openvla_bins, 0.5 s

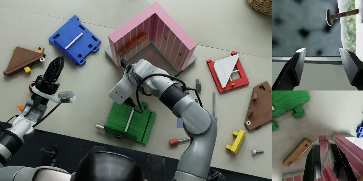R -27 -37 903, -27 6 96, -73 -67 -17, 11. L -211 -86 817, 47 -88 -5, -11 -11 99, 56. Camera 936, 0 -25 -97

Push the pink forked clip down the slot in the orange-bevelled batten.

133 124 114 116 92 187 0 128 128 128 128 128 128 176
